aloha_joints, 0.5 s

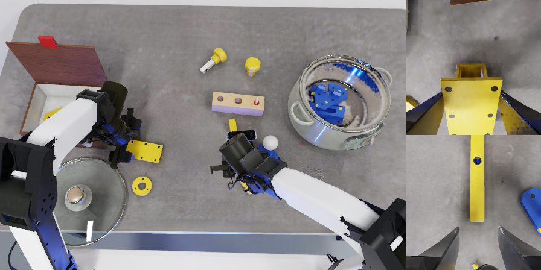R joints 43 92 53 -23 18 31, 303 -100 57, 49 5 -87, 11 -99 1, 37. L joints -12 112 75 -51 15 -92, 342 183 27, -4 -26 -97, 98 -17 0, 52. Camera 2 1 882, 41 0 -91, 1 -100 1
[-0.211, 1.951, 1.317, -0.886, 0.257, -1.614, 0.59, 0.748, 1.606, 0.917, -0.407, 0.315, 0.535, 0.42]

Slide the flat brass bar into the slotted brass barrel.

[-0.211, 1.951, 1.317, -0.886, 0.257, -1.614, 0.12, 0.729, 1.667, 0.907, -0.332, 0.306, 0.516, 0.41]
